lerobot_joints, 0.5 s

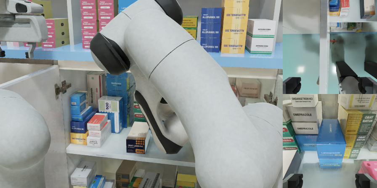R joints 67 49 -51 -132 -6 212 95, 603 -41 135, 78 -1 -62, -1 -100 0, 70. L joints -42 -73 41 -140 41 76 29, 266 386 436, -1 0 -100, 0 -100 0, 78. Camera -450 -141 563, 93 20 -29, 21 -98 0
{"right_j1.pos": 66.9, "right_j2.pos": 49.3, "right_j3.pos": -50.8, "right_j4.pos": -132.3, "right_j5.pos": -6.2, "right_j6.pos": 212.1, "right_j7.pos": 95.2, "right_grip.pos": 90, "left_j1.pos": -41.7, "left_j2.pos": -73.5, "left_j3.pos": 41.3, "left_j4.pos": -140.3, "left_j5.pos": 40.7, "left_j6.pos": 75.8, "left_j7.pos": 29.2, "left_grip.pos": 100}

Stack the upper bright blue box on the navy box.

{"right_j1.pos": 61.0, "right_j2.pos": 53.2, "right_j3.pos": -49.3, "right_j4.pos": -123.7, "right_j5.pos": -7.5, "right_j6.pos": 211.3, "right_j7.pos": 95.7, "right_grip.pos": 99, "left_j1.pos": -41.7, "left_j2.pos": -73.5, "left_j3.pos": 41.3, "left_j4.pos": -140.3, "left_j5.pos": 40.7, "left_j6.pos": 75.8, "left_j7.pos": 29.2, "left_grip.pos": 100}
